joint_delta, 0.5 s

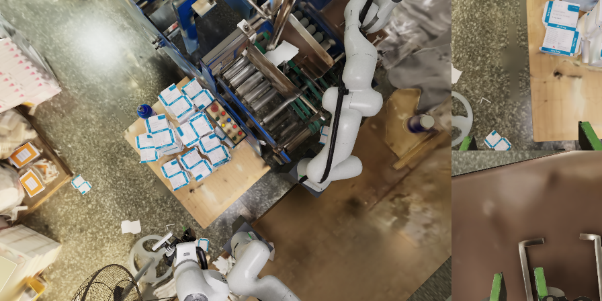R joints -39 47 -34 -64 36 124 24, 438 -1029 282, 26 -28 -92, -95 9 -30, 30. L joints 6 -60 7 -148 2 116 14, 342 387 475, 46 1 -89, -3 -100 -3, 88. Camera 380 50 1466, 5 -6 -100, -74 -68 0

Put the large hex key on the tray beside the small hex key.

R566438424491378393539501
